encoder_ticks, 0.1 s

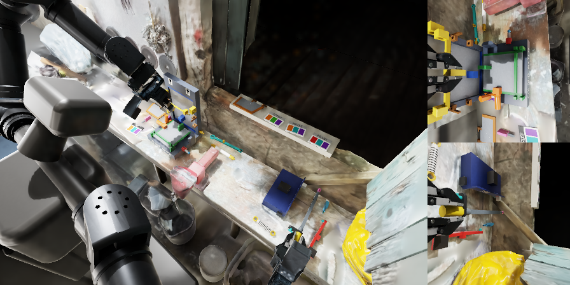R joints -68 -108 125 -110 -75 -33 -3, 351 -514 74, 93 8 -37, 8 -100 -1, 18. L joints 33 153 30 -126 -5 -4 -39, 432 135 191, 40 0 -91, 0 100 0, 10. Camera 12 -461 824, 48 41 -77, 65 -76 0
1269,823,3465,798,1199,1667,2013,18,2428,3792,2384,610,1994,2005,1606,10

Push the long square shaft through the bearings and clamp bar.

1269,823,3465,798,1199,1667,2013,1,2434,3796,2385,620,1994,2001,1608,0
